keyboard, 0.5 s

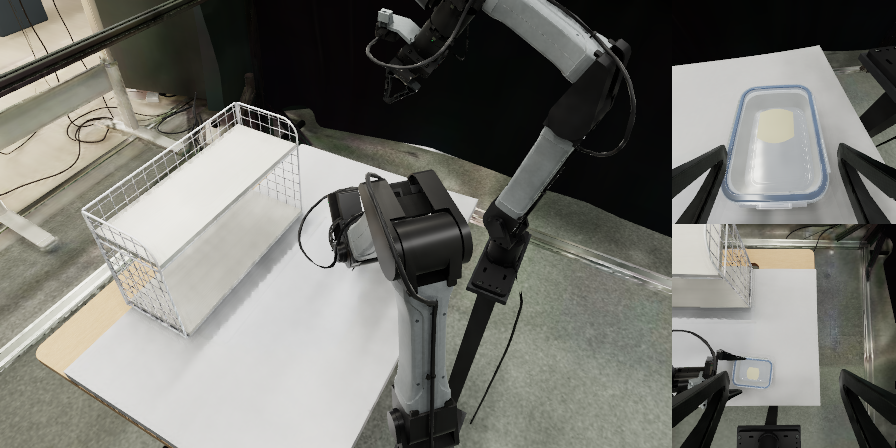R 125 451 850, -42 88 24, 48 -2 88, 98. L 113 713 706, 48 52 71, 81 4 -58, 98. Camera 774, 0 70 72, 100 0 0

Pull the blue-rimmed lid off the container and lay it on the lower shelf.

L> f5 k1
